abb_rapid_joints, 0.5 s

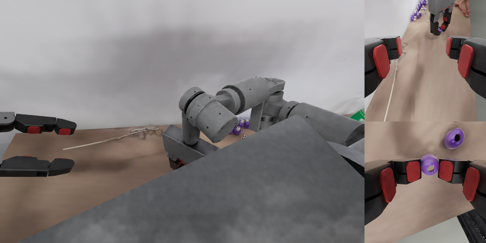R joints 153 -91 10 107 70 -104 -21, 303 -134 46, -7 3 -100, -84 -54 5, 8. L joints -138 -54 117 -92 -102 96 57, 471 189 309, -13 -78 -61, -98 19 -4, 106. Torso joints 582. Base. Head -25 55. Camera 126 -28 778, 50 -22 -84, -42 -91 -1
T_ROB_R: MoveAbsJ [152.9,-90.8,9.9,106.7,69.7,-104.0,-20.8], vmax, fine, tool0;
T_ROB_R: g_MoveTo 7.9;
T_ROB_L: MoveAbsJ [-137.8,-54.1,116.8,-91.7,-101.7,96.0,56.6], vmax, fine, tool0;
T_ROB_L: g_MoveTo 106.0;
Set_torso [582.0];
Set_base [0.0,0.0,0.0];
Set_head [-25.0,55.0];

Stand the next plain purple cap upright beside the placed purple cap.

T_ROB_R: MoveAbsJ [155.2,-93.8,5.8,106.5,67.8,-103.4,-20.3], vmax, fine, tool0;
T_ROB_R: g_MoveTo 0.0;
T_ROB_L: g_MoveTo 105.6;
Set_head [-24.9,54.8];
